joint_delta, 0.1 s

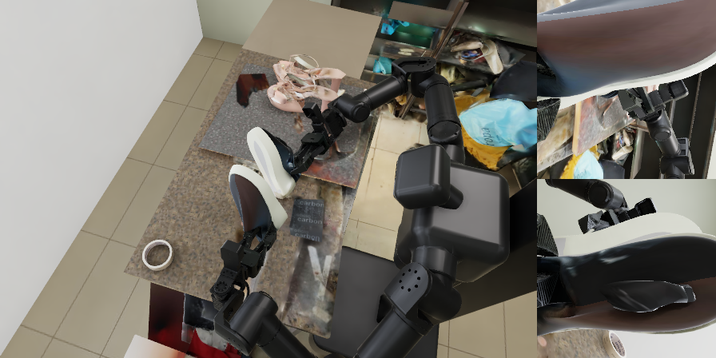R joints 114 -101 -101 -125 -106 5 27, 417 -60 172, 31 95 -2, 78 -26 -56, 14. L joints -40 52 -15 -103 47 40 -81, 429 140 185, -10 -96 -24, -99 7 14, 22. Camera 297 515 1101, 17 -49 -86, -94 -33 0

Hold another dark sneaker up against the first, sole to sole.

R502514501500527493529486 L471478474519470463474478
